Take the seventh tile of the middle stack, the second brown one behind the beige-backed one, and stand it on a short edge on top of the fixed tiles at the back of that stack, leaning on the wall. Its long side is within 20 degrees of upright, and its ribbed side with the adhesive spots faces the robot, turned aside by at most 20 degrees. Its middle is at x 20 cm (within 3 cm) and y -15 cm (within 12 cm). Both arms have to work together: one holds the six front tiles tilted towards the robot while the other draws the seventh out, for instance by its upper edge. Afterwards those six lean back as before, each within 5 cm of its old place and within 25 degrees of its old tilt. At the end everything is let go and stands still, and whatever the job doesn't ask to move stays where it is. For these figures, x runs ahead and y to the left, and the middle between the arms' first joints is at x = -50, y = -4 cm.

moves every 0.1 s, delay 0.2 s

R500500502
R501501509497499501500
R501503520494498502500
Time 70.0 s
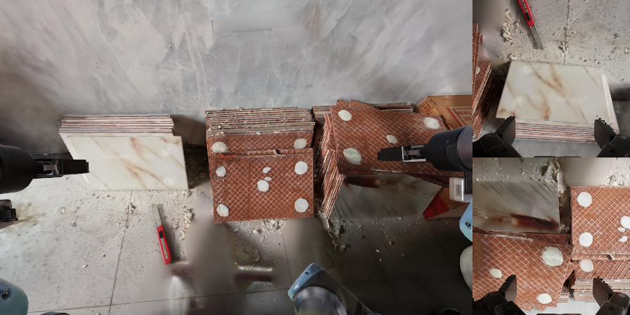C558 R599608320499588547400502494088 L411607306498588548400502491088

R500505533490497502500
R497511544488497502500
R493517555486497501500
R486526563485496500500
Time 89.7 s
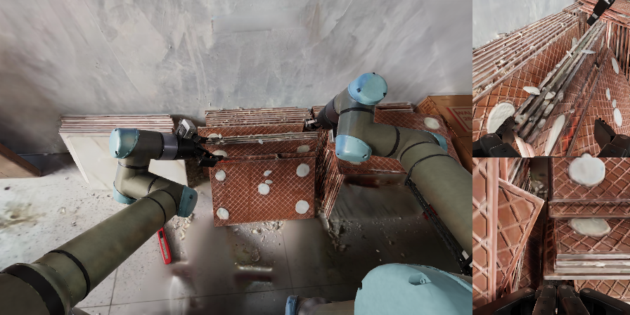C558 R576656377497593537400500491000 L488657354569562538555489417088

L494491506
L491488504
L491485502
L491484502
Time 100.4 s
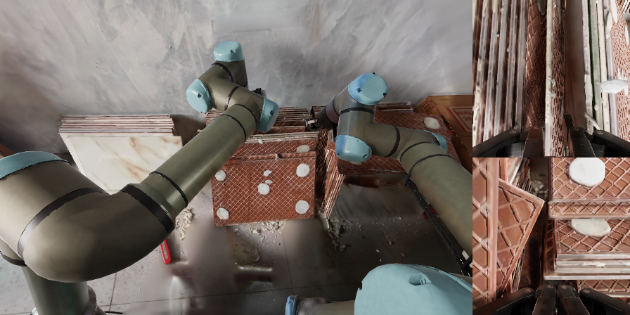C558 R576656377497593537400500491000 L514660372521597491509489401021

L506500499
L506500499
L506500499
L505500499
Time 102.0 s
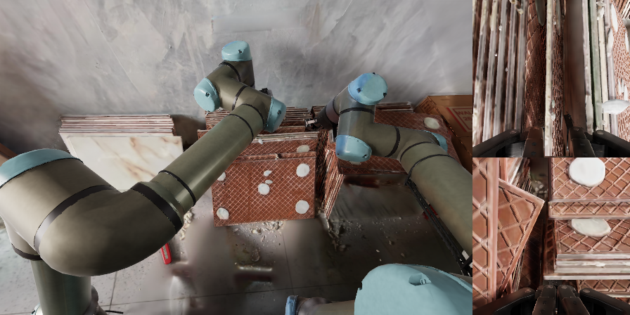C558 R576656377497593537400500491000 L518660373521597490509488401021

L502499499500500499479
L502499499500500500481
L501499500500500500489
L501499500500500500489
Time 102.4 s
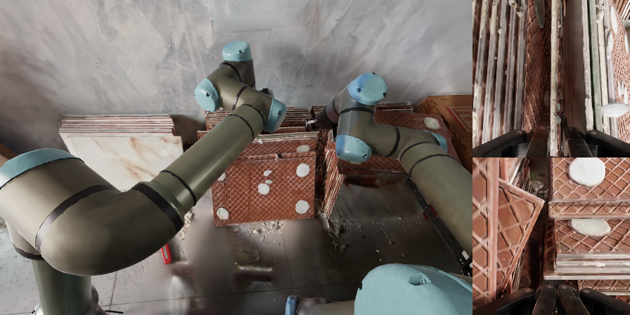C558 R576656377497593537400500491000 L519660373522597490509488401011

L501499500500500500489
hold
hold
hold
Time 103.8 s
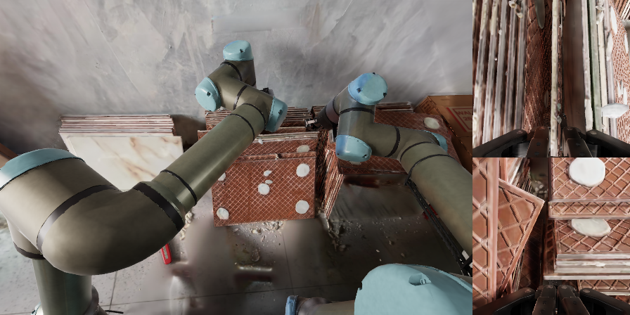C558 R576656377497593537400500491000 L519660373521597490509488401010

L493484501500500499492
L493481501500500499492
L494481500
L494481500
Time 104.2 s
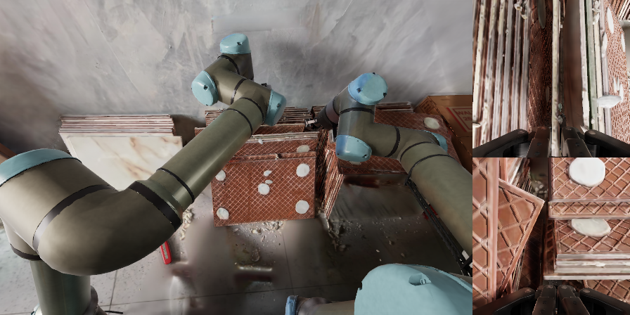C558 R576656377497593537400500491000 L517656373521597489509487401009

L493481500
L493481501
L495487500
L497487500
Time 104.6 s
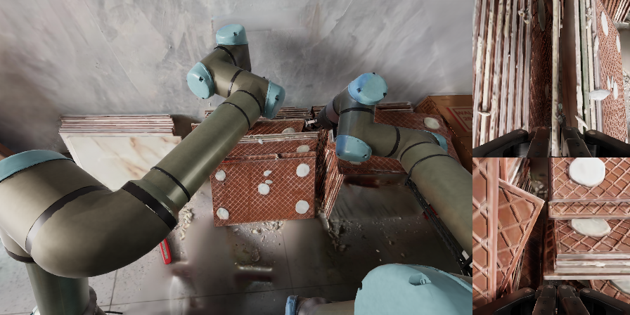C558 R576656377497593537400500491000 L515650373521597489509487401009

L497485499
L496481499501500500492
L496481499
L496481499
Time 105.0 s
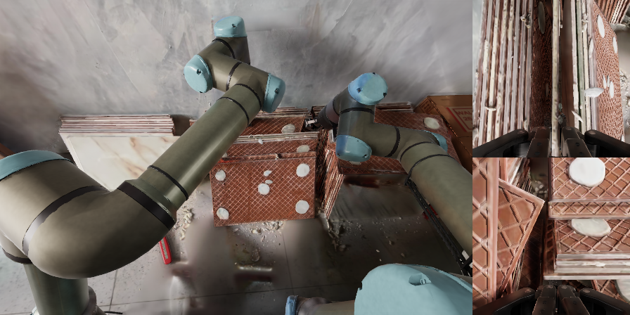C558 R576656377497593537400500491000 L514645374521597489509487401009

L497480499
L496481499501500500492
L495481499
L496486499
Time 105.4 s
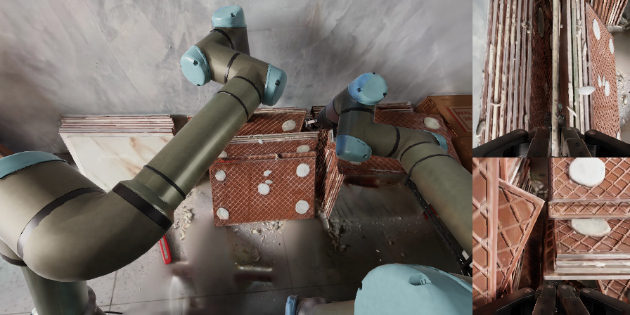C558 R576656377497593537400500491000 L513639373521597490509488401009

L497486499501500500492
L497485499
L497481499502500500492
L498480498
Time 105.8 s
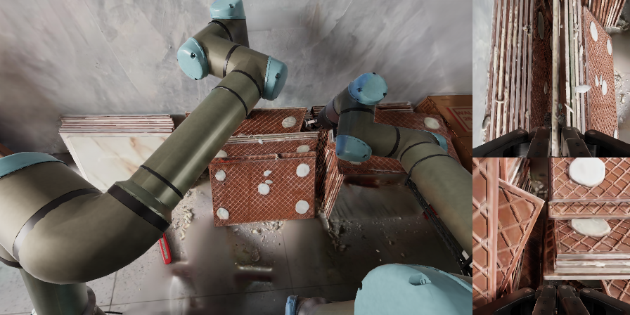C558 R576656377497593537400500491000 L512635373521597491509489401009

L498480498502500500492
L498480498
L497481498502500500492
L498481498
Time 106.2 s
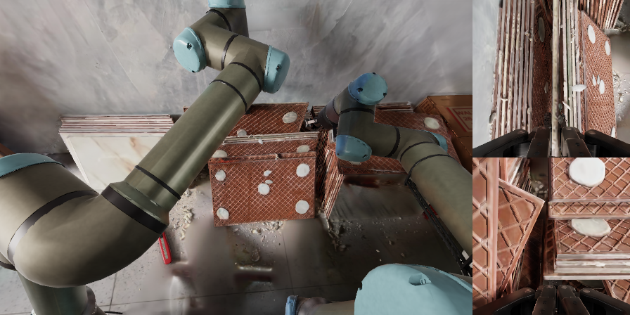C558 R576656377497593537400500491000 L512629373521598493509491401009

L498487498
L499486498501500499492
L499487498502500500492
L499481498
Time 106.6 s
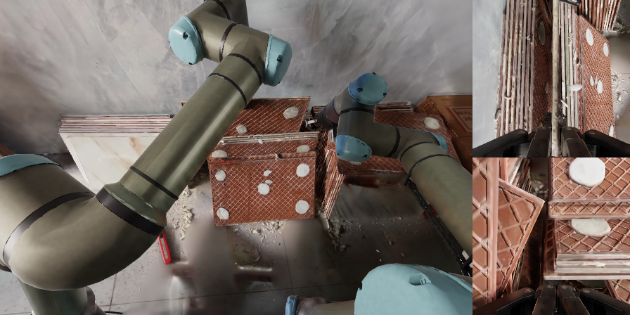C558 R576656377497593537400500491000 L511623373521598495509493401009

L500480498503500500492
L500481498
L500482497502500500492
L499481497502500500492
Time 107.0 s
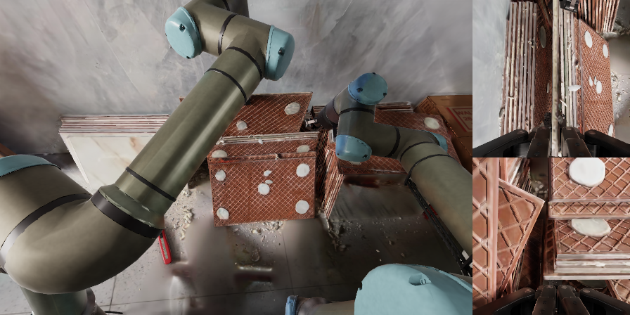C558 R576656377497593537400500491000 L511618372521598497509495401009

L499482497
L499487498
L499487498502500500492
L499488497503500500492
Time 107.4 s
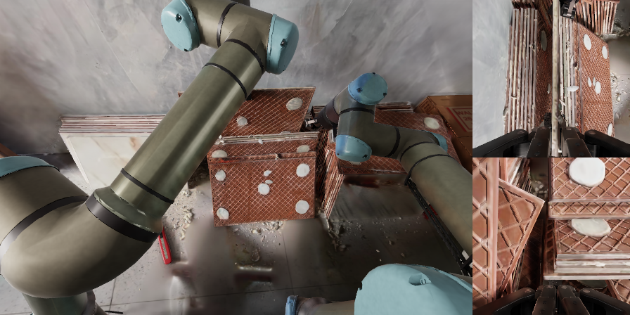C558 R576656377497593537400500491000 L511612371521598499509497400009

L499483496504500500492
L498482495504500500492
L498482495504500501492
L498481495504500500492
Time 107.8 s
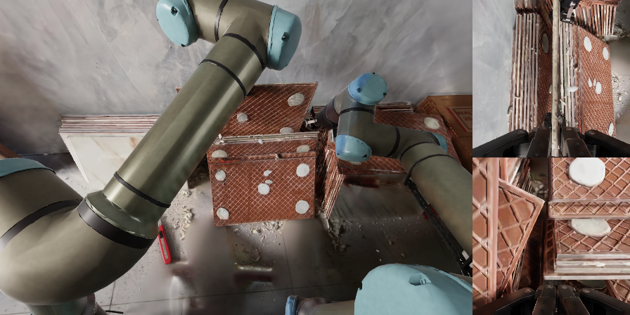C558 R576656377497593537400500491000 L511608371521598503509501400009

L498482495503500500492
L498482495503500500492
L497483494504500500492
L496483493504500500492
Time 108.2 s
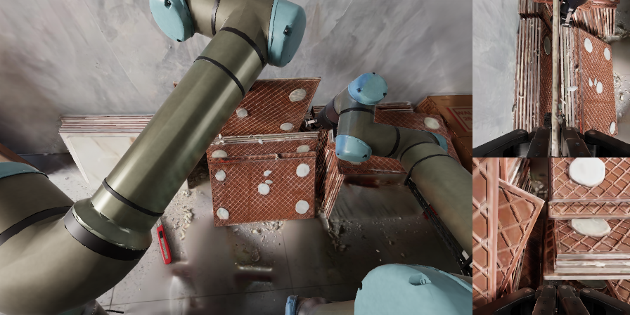C558 R576656377497593537400500491000 L511602369520598507509505401009

L494483492504500500492
L494484493503500501492
L494484492504500500492
L495485492504500500492
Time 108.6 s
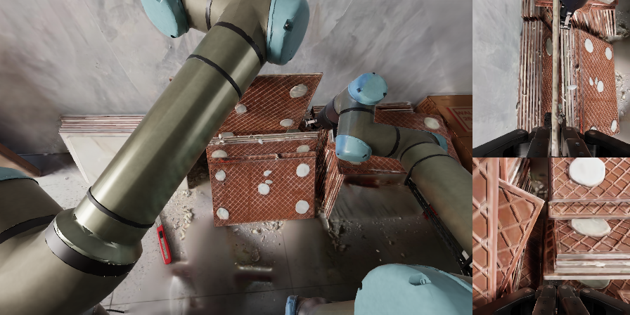C558 R576656377497593537400500491000 L509597367520597511509510401009

L496488494
L498494497
L499498499
hold
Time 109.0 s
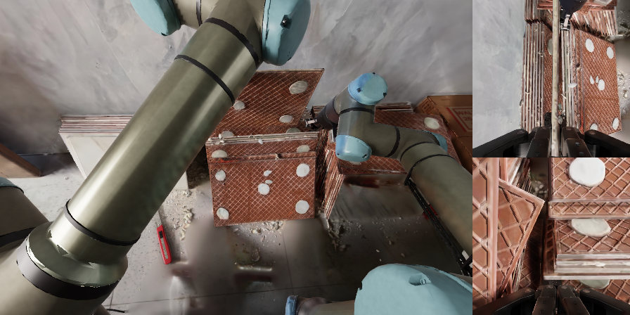C558 R576656377497593537400500491000 L508592365519597515508514401009

L499498499
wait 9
R501499504502500500500 L497499496498500499492
R500499508504500500500 L494498491497500499492
R500499511507500500500 L491497488496500498492
R500498509507501501500 L491496488496500498492
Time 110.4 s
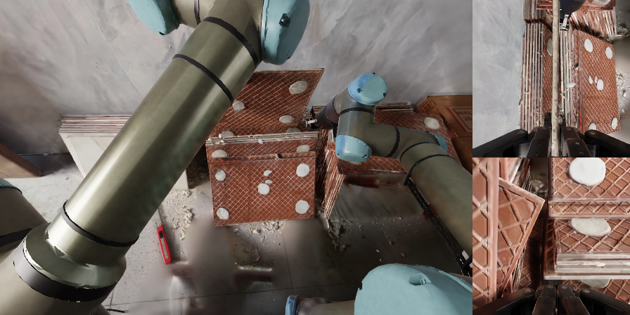C558 R576655378497592538400500491000 L507592364520597514509512401009

R500498509507501501500 L491497488496500498492
R499499510506500501500 L491497488496500499492
R499500509504500500500 L491497488496500498492
R500501506503500500500 L491498488496500498492
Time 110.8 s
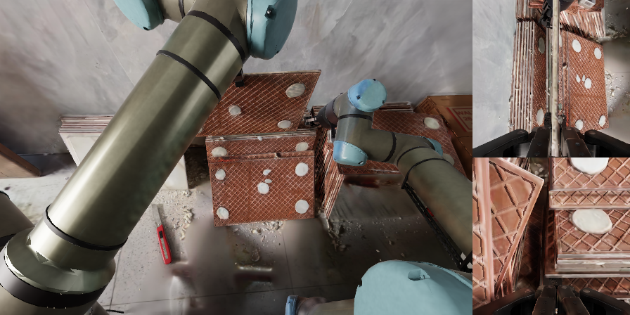C558 R575655382496588547400500492000 L504591359522597509509507401009

R500498502 L495497492
R500495501 L498499497
R500490499503500501500
R500484498506500501500
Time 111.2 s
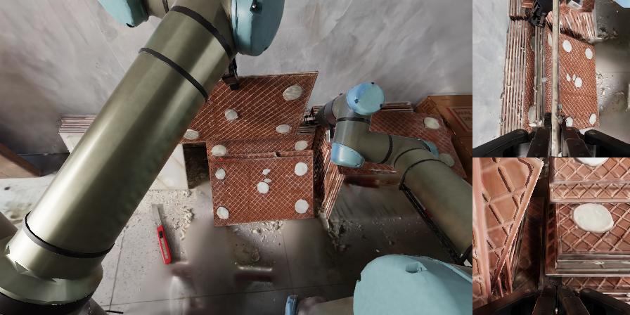C558 R575654384496587550400501492000 L502590356524597505509503400009

R501488497505500501500
R500493493505500500500
R499496489506500501500
R498495485508500501500
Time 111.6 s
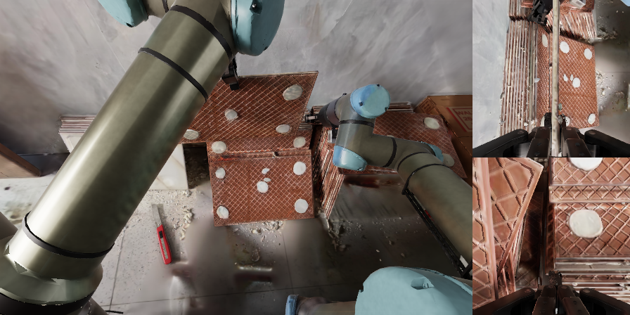C558 R575651383496584554400500492000 L502590356524597505509503400009

R499495485508500501500
R499496484508500500500
R499496485507500500500
R495498487508500501500
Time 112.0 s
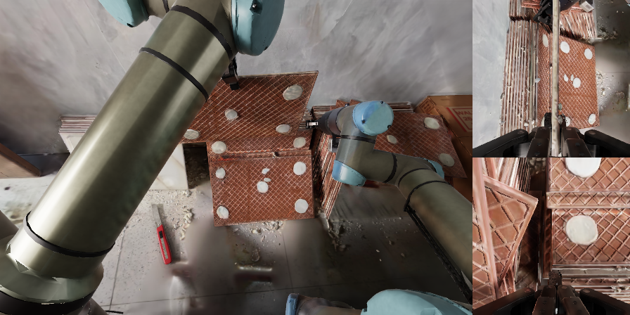C558 R575650378495579561400500492000 L502590356524597505509503400009

R493501489510500501500
R490504489511500501500
R492503491509500501500
R491503491509500501500
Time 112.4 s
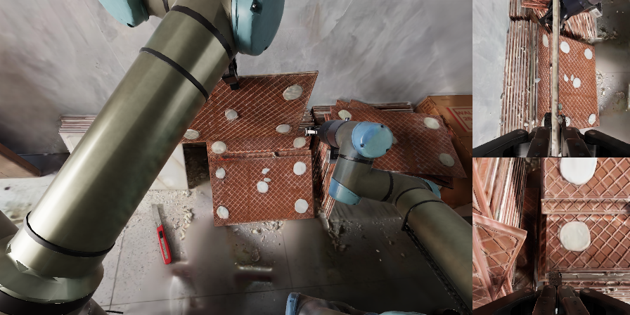C558 R573650373494571570400500492000 L502590356524597505509503400009

R491503490510500501500
R490505489511500501500
R492504491509500501500
R489503495508500501500
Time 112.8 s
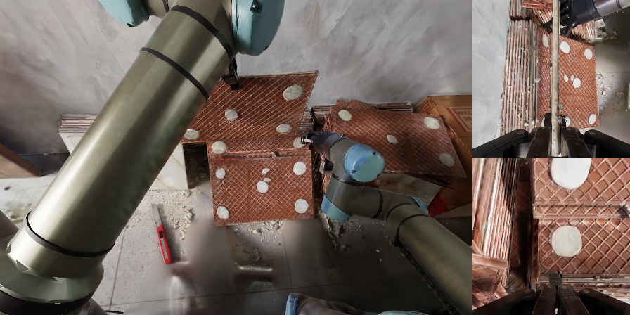C558 R570651370494562578400500492000 L502590356524597505509503400009

R486501498508500501500
R483502499508499501500
R484501499509500501500
R490501499506500500500
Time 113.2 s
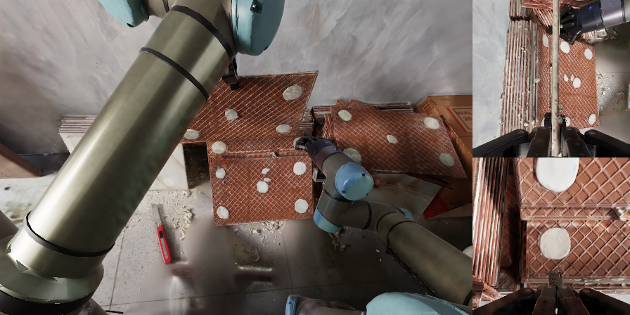C558 R565652368493553584400500492000 L502590356524597505509503400009

R490501499506500500500
R488501500506500500500
R483502500508500501500
R483501499509500501500
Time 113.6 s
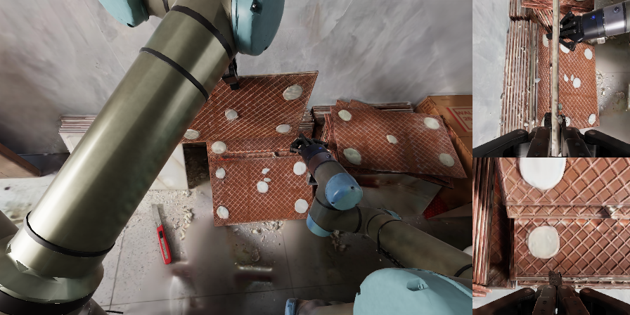C558 R561653367493546589400500492000 L502590356524597505509503400009

R490501499506500501500
R490500499505500500500
R489499499504500500500
R483498499505499500500
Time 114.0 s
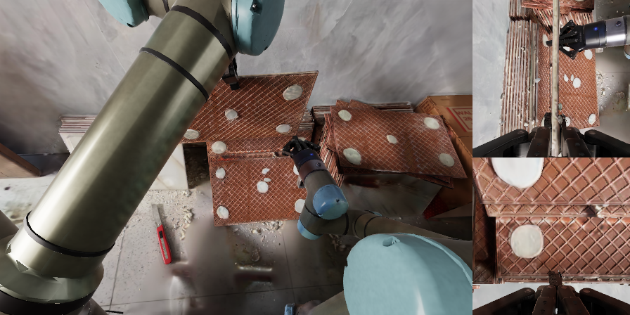C558 R556653367492537593400500492000 L502590356524597505509503400009

R484498499506499501500
R488498500504500501500
R489499500504500501500
R487498500505500500500
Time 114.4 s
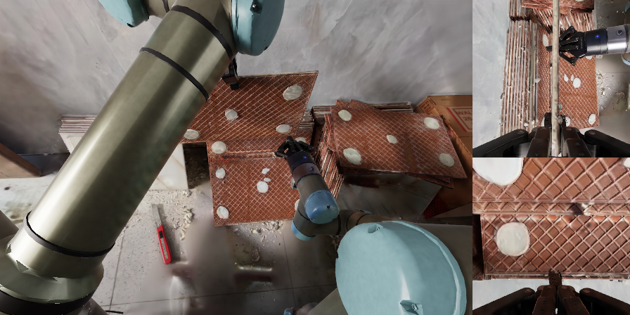C558 R550653367491531595400500491000 L502590356524597505509503400009

R484498499506499500500
R483498499506500500500
R488498499504500501500
R495493500
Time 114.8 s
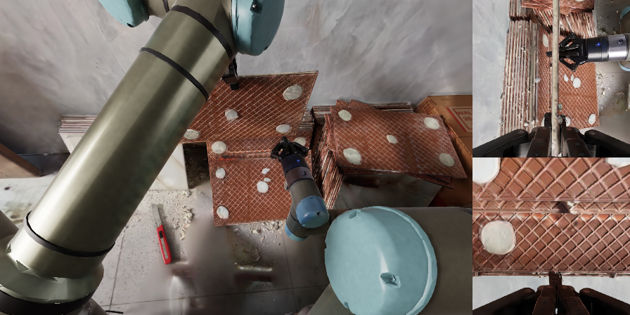C558 R546653366491525596400500491000 L502590356524597505509503400009

R502487501 L500500500500500499492
R503482501
R502486501
R505488501501499500500 L500498499500500497492
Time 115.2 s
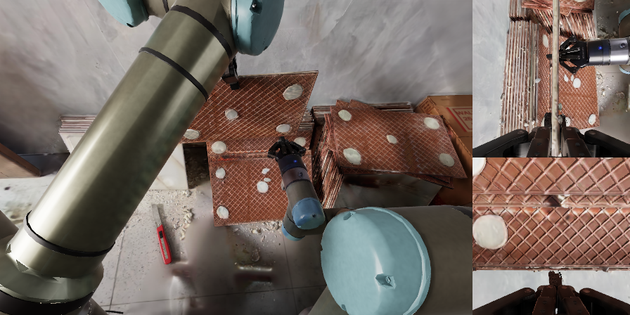C558 R544650366491523597400500491000 L502590356524597505509503400009

R509489502501498500500 L500498499500500494492
R513487502 L500498499501500493492
R512488502501498499500 L500498500501500493492
R512488501 L501498500501500494492
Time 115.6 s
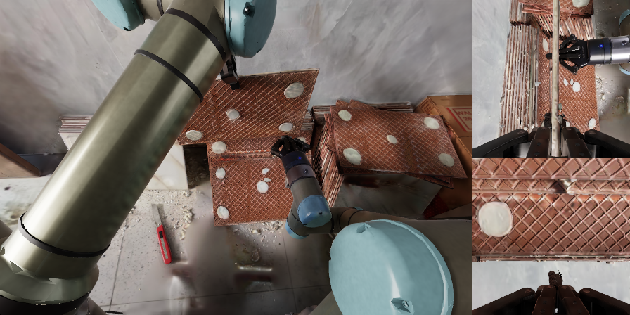C558 R546646366490522597401500490000 L502590356529596505509503400009

R512488501501498500500 L501498500500500493492
R511488501 L501498499501500494492
R510488502501498500500 L500498499501500494492
R510488501 L500497499501500494492
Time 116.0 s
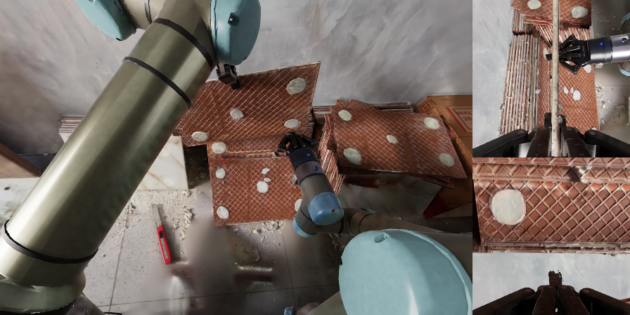C558 R550642367488522597401500488000 L502589356537593506509503400009

R511486501501498500500 L500498499500500494492
R511486501501498500500 L500498499501500493492
R511486502 L501498499501500493492
R510486502501498500500 L501497499501500493492
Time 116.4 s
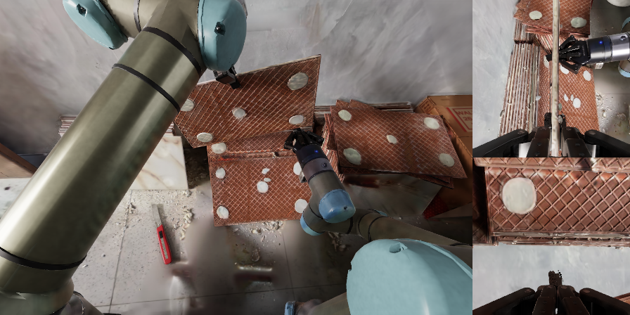C558 R554638367486521597401500485000 L503589356544590507510503401009

R509487502 L501497500500500494492
R509486501501498500500 L500498500500500494492
R509486501 L500498500501500494492
R509484501501498500500 L501498499501500494492
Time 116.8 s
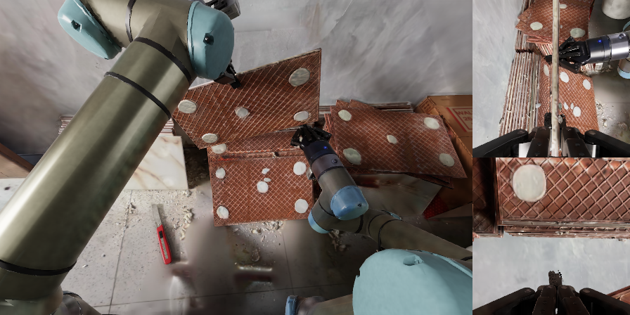C558 R557634368483520597401500483000 L503589356551586507510503401009

R509484502501498500500 L501498499501500494492
R509483502502498500500 L501498499500500493492
R509483502 L500498499500500493492
R508485501501498500500 L500498499500500494492
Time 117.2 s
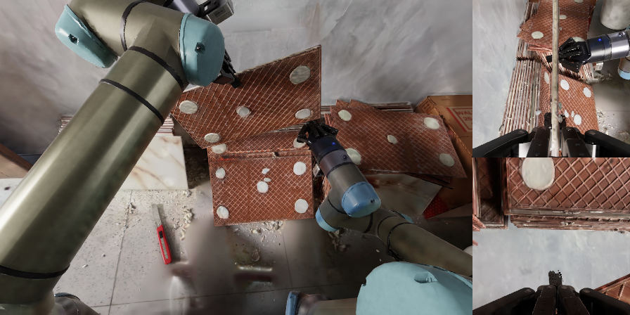C558 R560629368481520596402499481000 L503588357557582508510503401009

R507485501 L501498499501500494492
R507484501 L501498499501500494492
R507482501502499500500 L501498499501500493492
R507482501 L501498499500500493492
